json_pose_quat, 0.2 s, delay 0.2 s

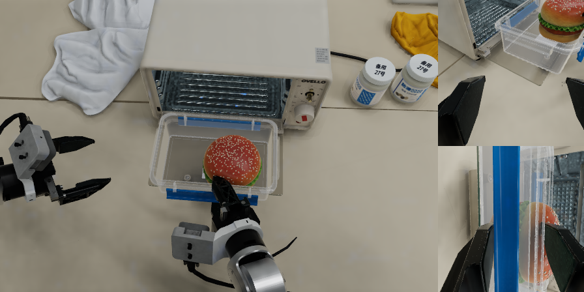R 299 -4 86, 84 36 -41, 45 -2 89, 38. L 331 182 116, 45 -81 -37, -87 -49 2, 70. Camera 92 -13 654, 45 1 -89, 3 -100 0
{"right": {"position": [0.299, -0.004, 0.086], "rotation": [0.252, 0.530, 0.653, 0.479], "gripper": 0.038}, "left": {"position": [0.331, 0.182, 0.116], "rotation": [0.290, 0.720, -0.411, 0.478], "gripper": 0.070}}

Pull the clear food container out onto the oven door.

{"right": {"position": [0.286, -0.007, 0.079], "rotation": [0.257, 0.536, 0.644, 0.481], "gripper": 0.034}, "left": {"position": [0.331, 0.181, 0.116]}}
